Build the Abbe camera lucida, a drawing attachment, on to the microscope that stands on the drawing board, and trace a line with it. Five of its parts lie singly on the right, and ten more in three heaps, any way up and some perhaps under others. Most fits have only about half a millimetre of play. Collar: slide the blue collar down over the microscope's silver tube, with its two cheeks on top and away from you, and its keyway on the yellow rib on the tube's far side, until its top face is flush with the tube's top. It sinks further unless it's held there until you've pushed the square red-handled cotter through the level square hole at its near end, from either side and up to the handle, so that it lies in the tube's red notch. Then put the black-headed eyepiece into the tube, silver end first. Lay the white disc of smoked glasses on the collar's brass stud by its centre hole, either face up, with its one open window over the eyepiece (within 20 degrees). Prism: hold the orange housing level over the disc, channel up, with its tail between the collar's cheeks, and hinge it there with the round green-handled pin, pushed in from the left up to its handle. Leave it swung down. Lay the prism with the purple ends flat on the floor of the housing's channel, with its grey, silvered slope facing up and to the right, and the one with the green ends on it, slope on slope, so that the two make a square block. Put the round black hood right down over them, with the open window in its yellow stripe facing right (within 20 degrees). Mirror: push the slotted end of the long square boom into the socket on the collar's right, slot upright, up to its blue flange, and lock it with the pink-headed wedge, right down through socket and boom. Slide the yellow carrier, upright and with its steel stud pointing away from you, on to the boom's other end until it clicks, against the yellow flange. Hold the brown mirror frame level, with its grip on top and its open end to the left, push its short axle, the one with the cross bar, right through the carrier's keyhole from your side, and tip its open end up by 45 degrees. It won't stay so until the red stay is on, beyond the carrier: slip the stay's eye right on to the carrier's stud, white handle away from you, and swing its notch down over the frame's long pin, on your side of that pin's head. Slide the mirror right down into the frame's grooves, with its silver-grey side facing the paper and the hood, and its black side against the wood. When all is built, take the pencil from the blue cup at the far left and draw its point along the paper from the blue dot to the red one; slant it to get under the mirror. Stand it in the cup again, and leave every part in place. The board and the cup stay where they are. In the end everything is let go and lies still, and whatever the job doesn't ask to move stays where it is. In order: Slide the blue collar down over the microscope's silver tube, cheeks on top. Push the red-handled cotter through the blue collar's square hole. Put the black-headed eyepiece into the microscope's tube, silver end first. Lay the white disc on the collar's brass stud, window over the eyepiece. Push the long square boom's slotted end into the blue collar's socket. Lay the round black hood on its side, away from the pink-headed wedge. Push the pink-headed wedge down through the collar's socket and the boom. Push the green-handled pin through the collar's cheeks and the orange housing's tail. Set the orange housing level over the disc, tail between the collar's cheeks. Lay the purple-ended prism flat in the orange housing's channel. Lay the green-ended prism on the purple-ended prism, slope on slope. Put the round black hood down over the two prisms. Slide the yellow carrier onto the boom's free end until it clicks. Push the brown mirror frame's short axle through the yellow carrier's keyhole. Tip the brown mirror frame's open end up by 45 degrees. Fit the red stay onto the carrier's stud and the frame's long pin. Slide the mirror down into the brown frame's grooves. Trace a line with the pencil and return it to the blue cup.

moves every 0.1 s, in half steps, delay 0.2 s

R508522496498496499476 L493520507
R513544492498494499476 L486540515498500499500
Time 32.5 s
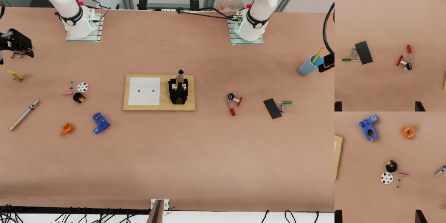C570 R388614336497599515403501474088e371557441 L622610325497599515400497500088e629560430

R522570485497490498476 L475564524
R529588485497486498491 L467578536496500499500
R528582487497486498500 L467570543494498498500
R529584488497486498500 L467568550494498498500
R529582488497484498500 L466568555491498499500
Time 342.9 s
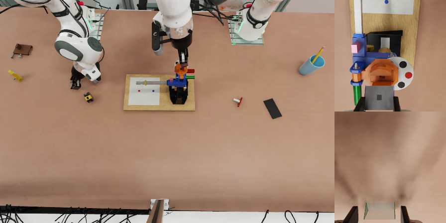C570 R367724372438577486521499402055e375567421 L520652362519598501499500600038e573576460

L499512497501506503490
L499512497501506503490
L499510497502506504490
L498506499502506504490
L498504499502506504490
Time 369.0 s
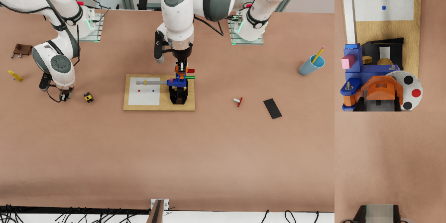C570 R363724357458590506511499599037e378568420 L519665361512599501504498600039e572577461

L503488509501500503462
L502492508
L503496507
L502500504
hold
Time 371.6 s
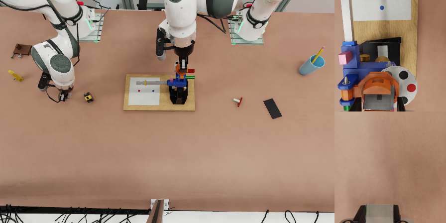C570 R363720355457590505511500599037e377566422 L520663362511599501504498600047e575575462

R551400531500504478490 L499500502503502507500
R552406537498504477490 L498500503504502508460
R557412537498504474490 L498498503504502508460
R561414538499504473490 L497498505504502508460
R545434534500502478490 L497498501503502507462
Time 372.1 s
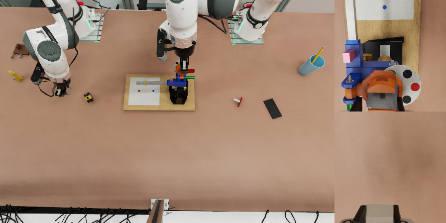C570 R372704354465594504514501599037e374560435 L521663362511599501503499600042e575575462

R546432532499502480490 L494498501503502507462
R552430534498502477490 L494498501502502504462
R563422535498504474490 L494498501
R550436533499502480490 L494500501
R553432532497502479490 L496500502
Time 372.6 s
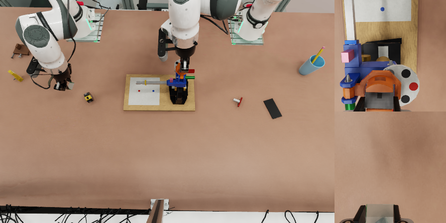C570 R381692355476597504517501599037e371556445 L521663362508600502504498600038e576574461

R557430533498502477490 L496500502
R565422533499502473490 L496500502
R550438530498500477490 L496500502
R552432527498500477490 L496500502
R557430526497502476490 L496500502
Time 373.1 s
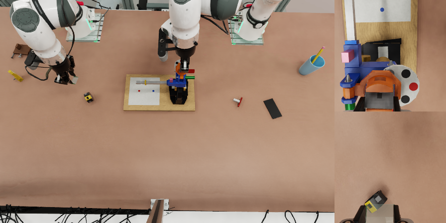C570 R391681357487599502520500598037e368554454 L521663362508600502504497600038e576574461

R568422528499502473490 L496500502
R554436524498500477490 L496500502
R557432523498500477490 L496500502
R562430522497502476490 L496500502
R572422521496502473490 L496500502
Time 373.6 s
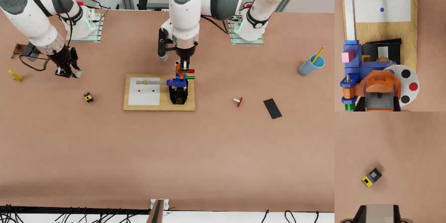C570 R400671359497600501522500597037e365554462 L521663362508600502504497600038e576574461

R557436519498500477490 L496500502
R559434520498502477490 L496500502
R566434520499502476490 L496500502
R578428520499504473490 L496500502
R562442519497502479490 L496500502
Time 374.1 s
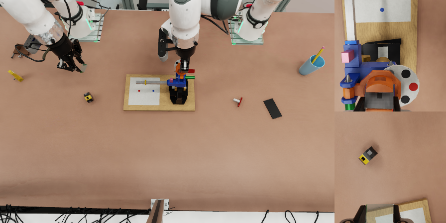C570 R410661360508600498524500597037e363554467 L521663362508600502504497600038e576574461

R562446519497502479490
R559452520497504479490
R560454518500506478490
R557456516499506480490
R544462512497504483490
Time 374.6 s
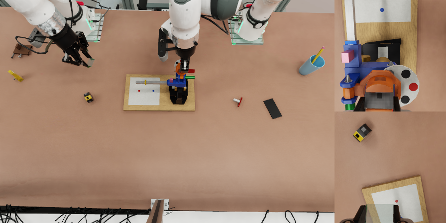C570 R421654362518598497525498597037e361554469 L521663362508600502504497600038e576574461

R538468511498504484490
R535470509497504486490
R533472508497504486490
R533474508497504486490
R533474508497504486490
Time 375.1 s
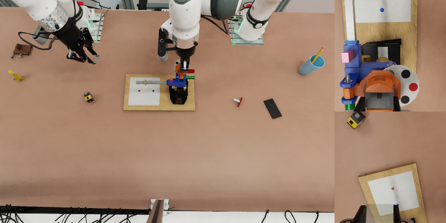C570 R427650363523597497526497596037e361554470 L521663362508600502504497600038e576574461

R532474506497504486490
R532474506495504485490
R526476505497504486490
R520478506498504489490
R514480507498504489490
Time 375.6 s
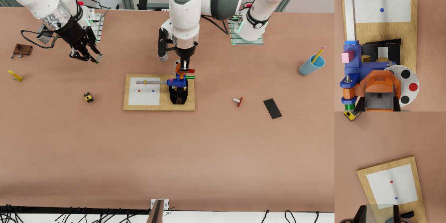C570 R431649363526596496527497596037e361554470 L521663362508600502504497600038e576574461

R513480506497504491490
R513480506497502491490
R513482506497502491490
R510484507498502492490
R504490508
R498498506
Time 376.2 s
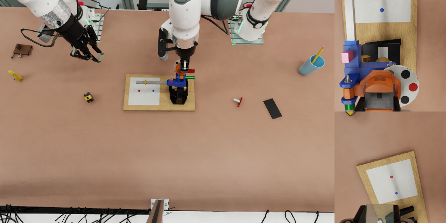C570 R433647363529596495528497596037e360554471 L521663362508600502504497600038e576574461

R497504505
R496506502
R497506501
hold
hold
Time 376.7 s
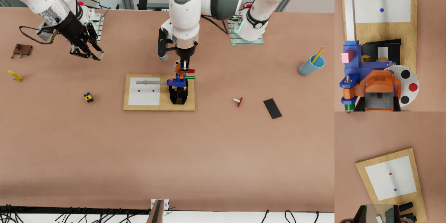C570 R433646364530595494528497596037e359554472 L521663362508600502504497600038e576574461

hold
hold
L497500501500500500514
L497500501500500500513
L497500501500500500513
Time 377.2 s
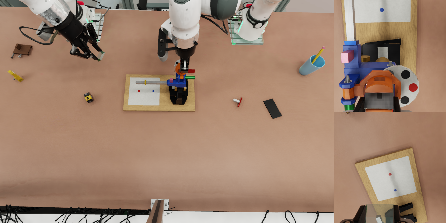C570 R433647364531595495528496596037e359554472 L521663362508600502504497600038e576574461

L504500498498500499507
L519500489
L526502486498498496500
L526502486498498496500
L525502488499498494500
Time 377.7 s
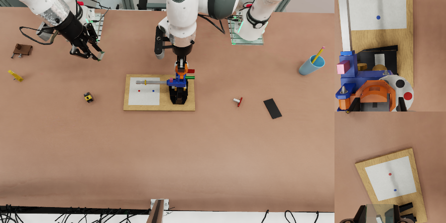C570 R433647364531595495528496596037e359554472 L517663364505600503506496600051e576574461

L520504492
L515504495
L508504498
L502492501
L499482502
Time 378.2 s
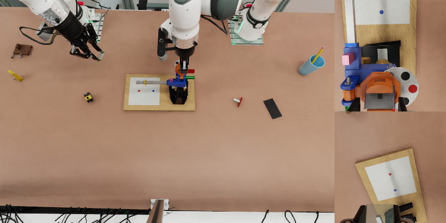C570 R433647364531595495528497596037e359554472 L520663362507600503504497600051e576574461

L499462502
L499442502499498502500
L513430502499494502500
L529426503499490504500
L552444505501484506500
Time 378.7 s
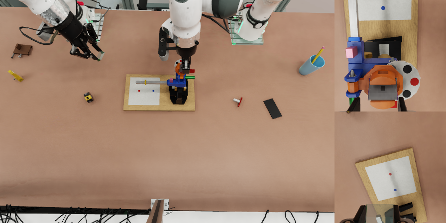C570 R433647364531595494528497596037e359554472 L522660361509600502504498600051e576573461

L568464509502480508500
L569486515503478509500
L576510519505478511500
L576526516503478509500
L578536513503476509500
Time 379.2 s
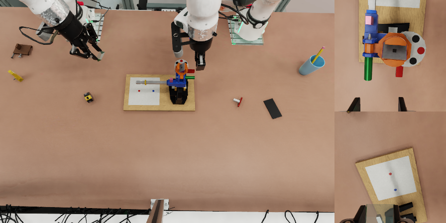C570 R433646364531595494528497596037e359554472 L534650358510600500495500600051e580570464

L551532514502482508500
L549538513502482508500
L552542512502482508500
L564548508501478510500
L547540509501482510500
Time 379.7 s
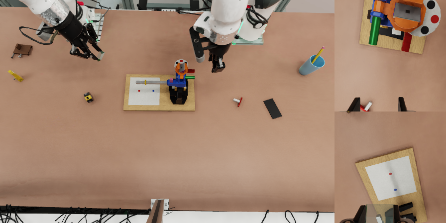C570 R433646364531595494528497596037e359554472 L549654357508600501484500599051e585567467

L547544509501480510500
L547550509502480511500e532482499
L554556509502478511500e531482496
L535548509502482511500
L534552510501480513500
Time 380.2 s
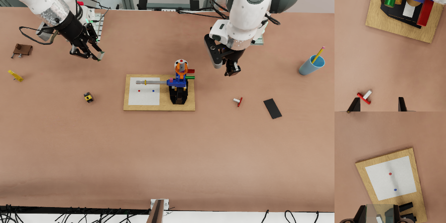C570 R433646364531595494528497596037e359554472 L564659356508600501474501597051e587566469

L537556510501478513500
L547564509500476514500
L531554511501480513500
L535558509501480513500
L536562507501480513500
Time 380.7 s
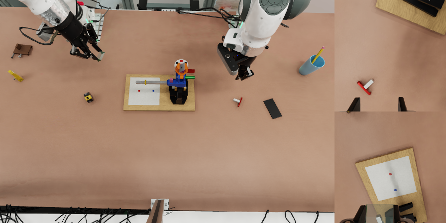C570 R433647364531595494528497596037e359554472 L576667355507600501464502593051e588566469

L547570502501476513500
L534560503501480513500e532480466
L535564501503478514500e536478459
L532570502503478514500
L540578500503476514500
